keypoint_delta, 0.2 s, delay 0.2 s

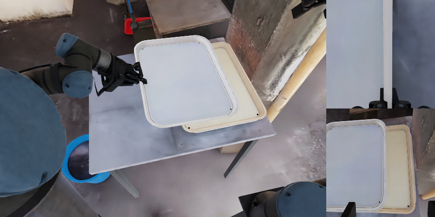R 312 255 419, -28 85 45, 95 20 23, 88. L -119 570 533, 62 77 17, -76 64 -11, 7. Camera 723, -6 82 57, 100 7 0

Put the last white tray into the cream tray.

L613512513506494502495502500
